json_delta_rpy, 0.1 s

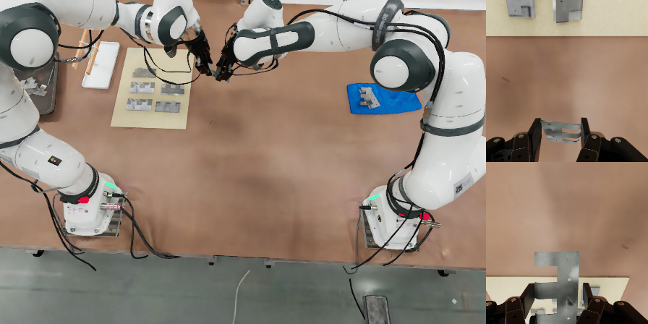R 452 108 137, -2 47 -88, -100 -2 1, 62. L 454 143 158, 0 -25 -97, 100 2 -1, 52. Camera -285 1 1067, 37 0 -93, 4 -100 2

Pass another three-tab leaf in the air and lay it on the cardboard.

{"right": {"position": {"x": 0.1, "y": -1.9, "z": 0.0}}, "left": {"position": {"x": -0.1, "y": 3.1, "z": -0.9}, "rotation": {"roll": 0.2, "pitch": -0.3, "yaw": -0.2}, "grip": 0.36}}
